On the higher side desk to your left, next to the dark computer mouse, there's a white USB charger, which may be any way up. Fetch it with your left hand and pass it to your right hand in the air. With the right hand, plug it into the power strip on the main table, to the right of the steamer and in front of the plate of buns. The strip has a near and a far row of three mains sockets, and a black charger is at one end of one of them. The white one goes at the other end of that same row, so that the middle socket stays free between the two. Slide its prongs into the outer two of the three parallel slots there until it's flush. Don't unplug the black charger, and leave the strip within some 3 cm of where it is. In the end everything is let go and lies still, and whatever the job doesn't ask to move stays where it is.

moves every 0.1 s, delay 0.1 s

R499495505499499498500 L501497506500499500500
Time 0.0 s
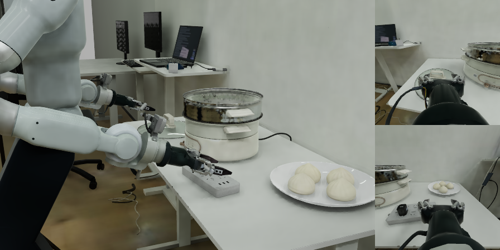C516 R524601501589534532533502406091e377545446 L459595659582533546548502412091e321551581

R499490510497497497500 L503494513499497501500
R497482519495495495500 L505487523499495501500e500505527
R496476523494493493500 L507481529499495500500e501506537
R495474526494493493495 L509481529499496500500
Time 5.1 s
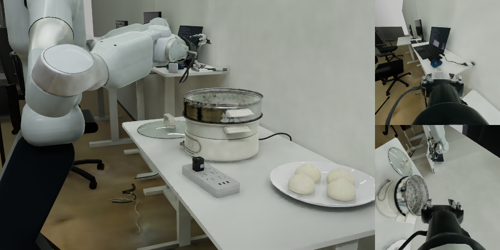C516 R514530571547516587527404503070e436531427 L478554755517546587598499481072e381536666

R499499511501502503500 L500515517511500499500
R499498511501502503500 L500510513509500499500
R499498510501502503500 L499510511507500500500
R499497509501502503500 L500509509506500500500
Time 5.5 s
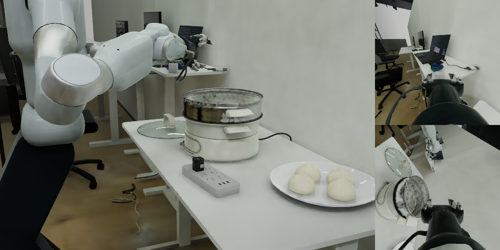C516 R515531575550518585531405502070e438535431 L479557761518533593598499481072e379537666

R499498508501502503500 L499508510506499499500
R498498507501502503500 L501507508506500499500
R498499507501502503500 L500507507505500500500
R498498507501502503500 L499506506504500500500
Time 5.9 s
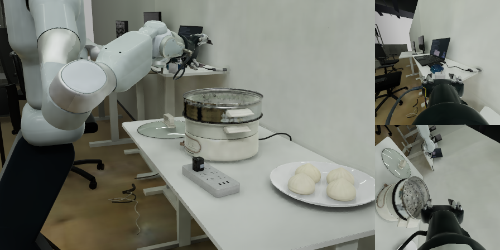C516 R515531577552520583536407500070e440539435 L479559764518524595598500481072e380538665

R498498506501503503500 L500505505503500500500
R498498506501502503500 L500504504
R497499507501502504500 L501503504501500500500
R499498506501502504500 L501500505
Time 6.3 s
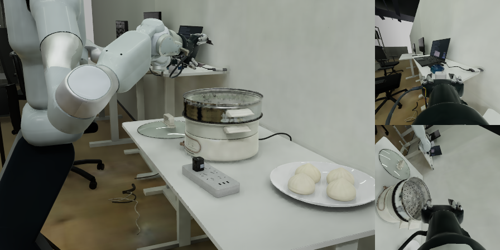C516 R516532578555523580540408498070e441542438 L479561766518522596598500481072e381538665

R498497507501502503500 L501501505
R499498506501502503500 L501501505
R497498507501502503500e499515516 L501501505
R498498505e497513513 L501500503
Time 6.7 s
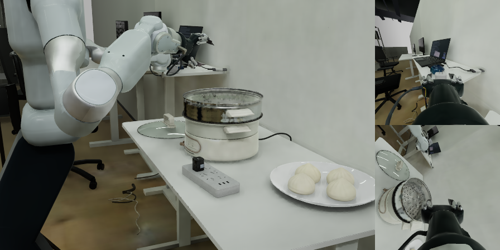C516 R516532580557525578544410497070e443545442 L479561769518522596598500481072e382538665

R498496504
R500498501
hold
hold
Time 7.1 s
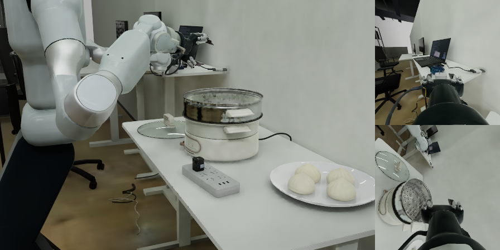C516 R515531581557525579545411496070e442547444 L479561769518521596598500481072e382538665

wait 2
L500500500500500500460
L500500500500500500460
L500500500500500500460
L500500500500500500460
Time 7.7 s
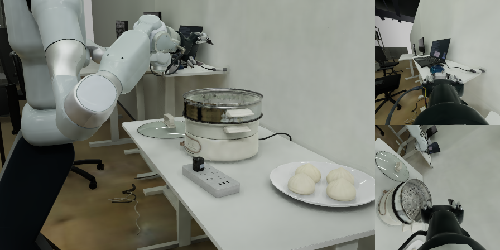C516 R515531581557525579545411496070e442547444 L479561769518521596598500481047e382538665

L500500500500500500460
L500500500500500500460
L499491498
L499481497
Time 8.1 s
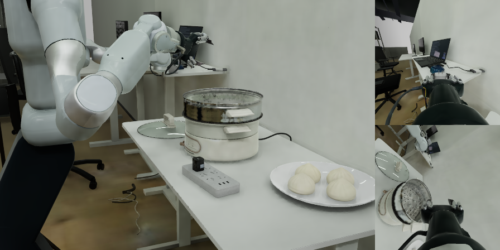C516 R515531581557525579545411496070e442547444 L479561768518522596598500481047e382538665

L499466495
L499456493
L501469495
L502487497
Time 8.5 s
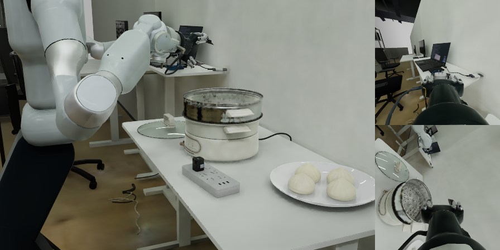C516 R515531581557525579545411496070e442547444 L478547767518521596598500481047e380535667

hold
hold
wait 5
L506501494499501498490e502501499
L525506475495504493490e505504497
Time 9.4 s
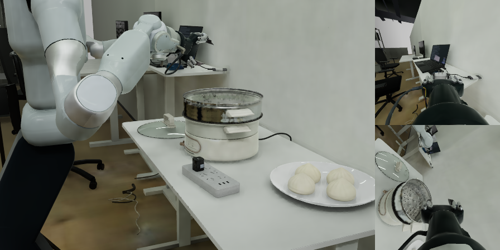C516 R515531581557525579545411496070e442547444 L479548766519522596598499481047e380536667

L550511446490510486490e509508493
L572511416485515480490e512512490
L581509389480518476490e515514487
L583503364475520475490e517516485
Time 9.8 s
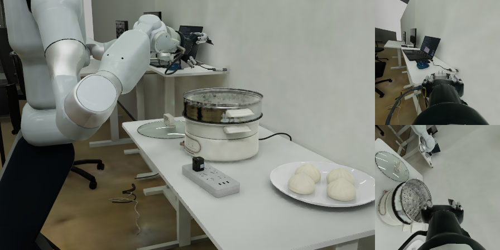C516 R515531581557525579545411496070e442547444 L504554734542534584589468468047e384539664

L576495344471521475490e519516483
L543491403483513485490e512509490
L533486396481514487490e511509489
L531482356470518484490e515512484
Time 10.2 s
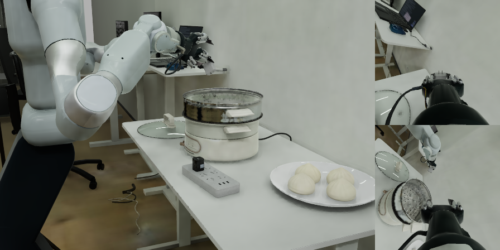C516 R515531581557525579545411496070e442547444 L525554687568545558569435469047e390545658

L523481390481515488490e512510487
L508476398482514491490e511508489
L499473370472517491490e514510485
L489463349471521491490e516511482
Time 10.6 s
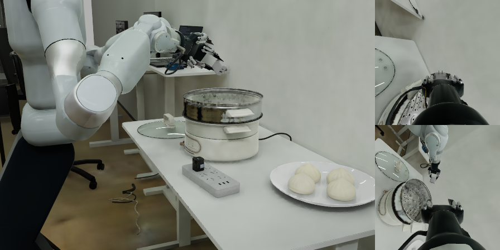C516 R515531581557525579545411496070e442547444 L531545632585548521551416483047e395548653

L479464381477517494490e513508485
L478471412483514496490e510506489
L485481449490508498490e506504493
L494491481497503499490e503501497
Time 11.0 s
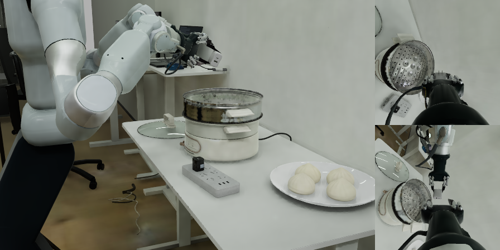C516 R515531581557525579545411496070e442547444 L523535595589545492545411496047e399551648

L499497495
hold
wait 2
R502502503
R503504505
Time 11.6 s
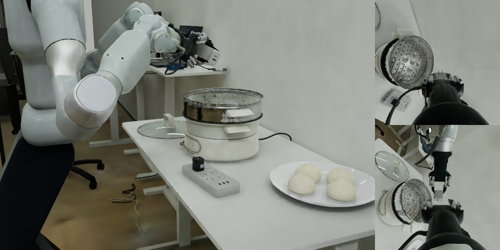C516 R515531581557524579544410496070e443548445 L523534594589545491545411496047e399552647

R505508510500499501500
R507509512e501513517
R507508510e499514518
R504504506
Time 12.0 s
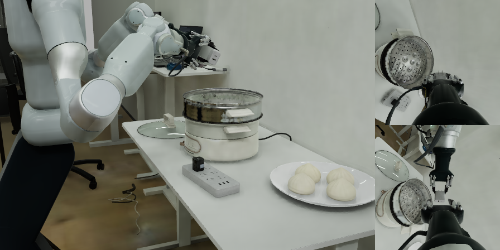C516 R518534585556525579545411496070e443550449 L523534594589545491544411496047e399552647

R504503505
R504503506
R504504507e500509513
R504504506e498510514
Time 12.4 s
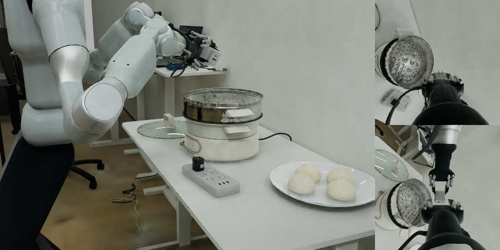C516 R519534587556525579544411497070e443553452 L523534594589545491544410496047e399552647

R505503506
R504504505
R502502503500500501460
R500502501500500501460
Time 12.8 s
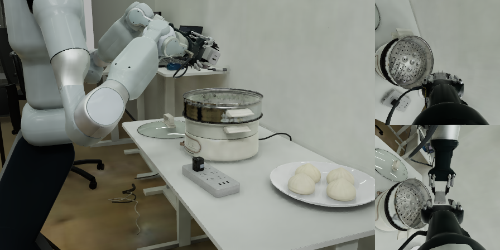C516 R521535589556525579545411496059e443555456 L523534594589545491544410496047e399552647

R500502501500500501460
R500502501500500501460
R500502500500500501460
R500502500500500501460
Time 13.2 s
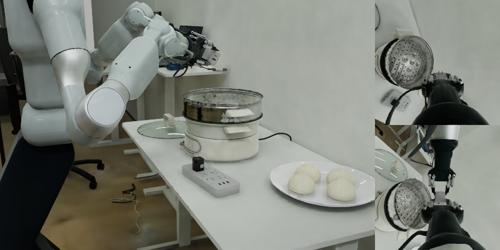C516 R521535589556525579545411496048e444555456 L523534594589545491544410496047e399552647

R500502500
hold
hold
hold
L500500500499500500520
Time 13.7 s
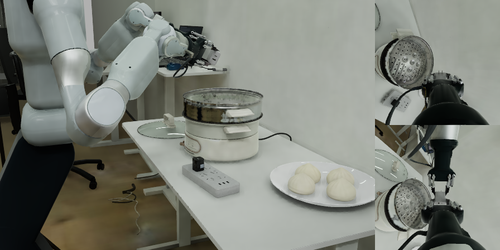C516 R521535589556525579546411496048e444555456 L523534594589545491544411496047e399552647

L499499500499500500520
R505503500 L494496501500500500517
R509503500 L488496502500500500506
R514506495498500498490e498502501 L483492503e491503500
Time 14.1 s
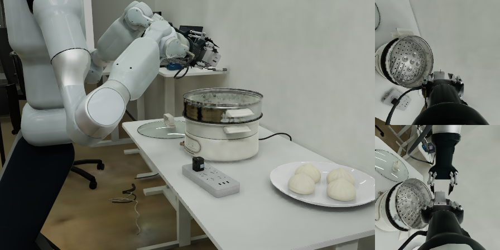C516 R522537589555526579547412496048e444555456 L521532594589544491544410496065e398552648

R516508490496499497490e499499497 L479492503e491503500
R513511483493497495490 L480491503
R508515477490496493490 L481492504
R502517470486495491490 L484494503
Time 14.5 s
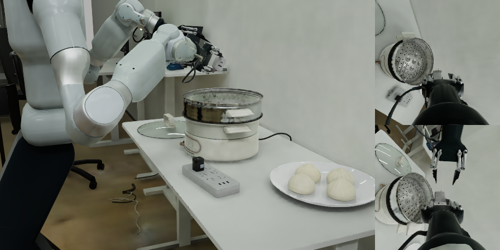C516 R526542584553530579541409507048e444551451 L513529595589544491544410496066e395552649

R496517467484494490490 L487495502
R493515466483493489490 L489497501
R492514466483493489490 L490497502
R493514466483493489490 L491498502
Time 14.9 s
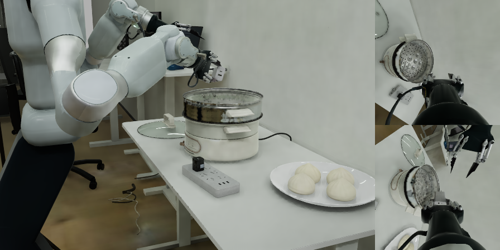C516 R523549571550541577527409531048e443540437 L508526595590544490543410496066e393551650

R492514466483493489490 L492498502
R492514466483493489490 L493499501
R491515467483492490490 L494499502
R491516468483492490490 L494500502
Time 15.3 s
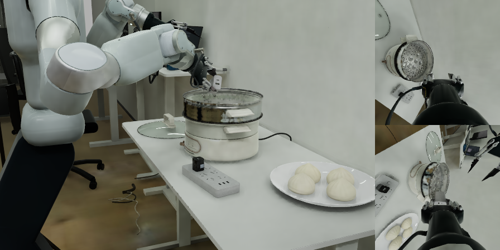C516 R520555558549551571510416554048e441524426 L506525595590543490543410496066e392550651

R491516467483492490490 L494500502
R490517468483492490490 L495500501
R491518469483492490490 L495500501
R490519470483492490490 L496500502
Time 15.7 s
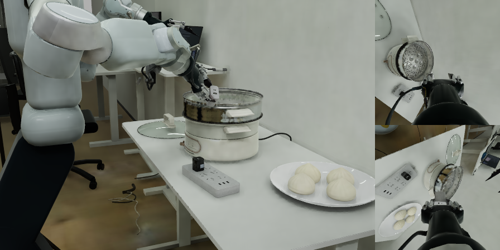C516 R517562546550559563492430571048e441505418 L504524595590543491543410496066e391550652

R490520470483492490490 L496500502
R489523472482491491490 L498502502
R490524472482491491490 L499502501
R491525474483492491490 L499502501
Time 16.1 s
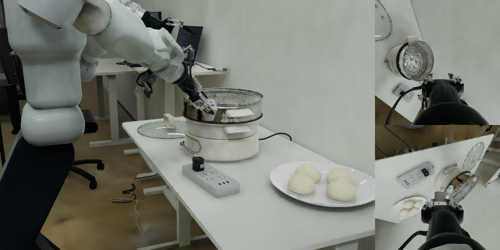C516 R515570534553566554475452584048e443488416 L503523595590543490543410496066e391550652

R490527475483491492490 L499502501
R491528478484492492490 L499502501
R493529477483492491490
R495530482486493493490
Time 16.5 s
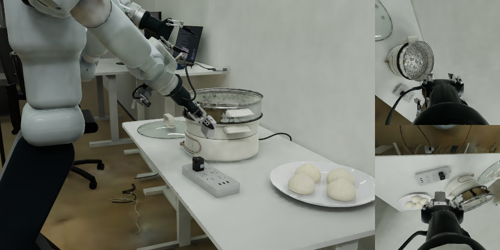C516 R513580523557570543460479589048e444486416 L503524596589544491544410496066e391550652

R497531486488494494490
R502530492492496495490
R503526498495498497490
R505519501497499498490
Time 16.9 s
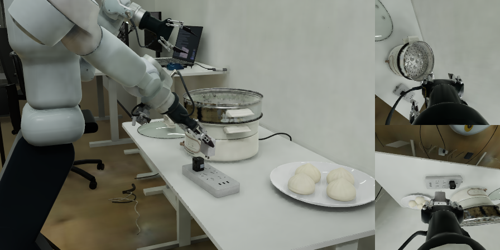C516 R514593518559572536453495588048e439499415 L503524596589544491544410496066e391550652

R505514503498499498490
R505511504
R504509504500499499490
R504506503
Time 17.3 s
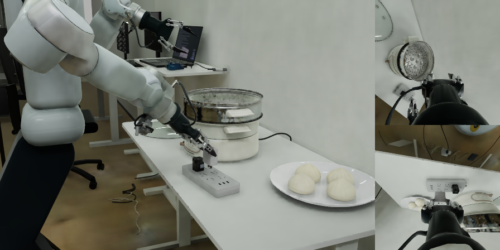C516 R515598519560572535452498588048e435509416 L503524596589544491544410496066e391550652

R503505502499499499490
R503505502e496512503
R503505503499499499490
R504505502
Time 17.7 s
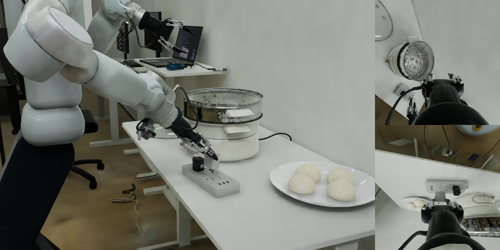C516 R516601519560572534451500587048e434512417 L503524596589544491544410496066e391550652

R503502502
R501500502
R500498502
R500498502
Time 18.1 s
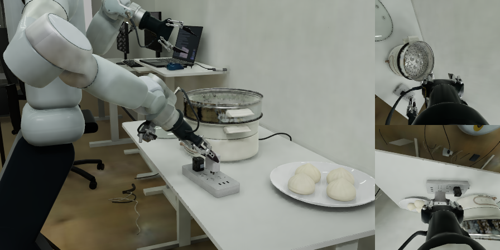C516 R517602519561572534451500587048e434514418 L503524596589544491544410496066e391550652

R501498502
R501498502
R500498502
hold
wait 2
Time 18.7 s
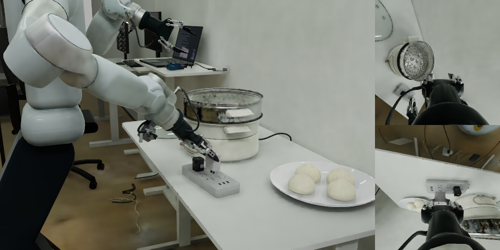C516 R517602519561572534451500587048e434514418 L503524596589544491544410496066e391550652

hold
R500501500
R500503499
R500506497501501500490
R500508496
R498510496
R499509497501501501490
